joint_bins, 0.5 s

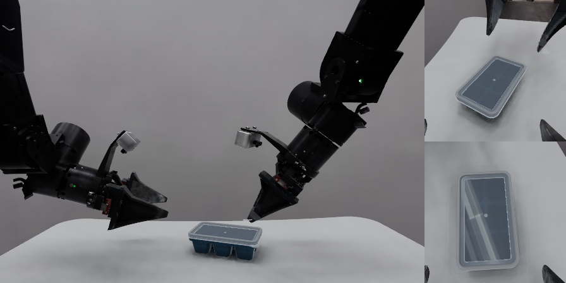R joints 19 115 64 -10 -28 -43, 392 -88 80, 24 59 -77, 93 -38 0, 88. L joints -9 130 59 29 64 40, 401 79 82, 16 -94 -29, -98 -17 1, 88. Camera -38 -10 198, 100 0 -3, 0 -100 -1

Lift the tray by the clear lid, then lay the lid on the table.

129 135 137 119 127 124 255 127 134 138 115 132 135 255
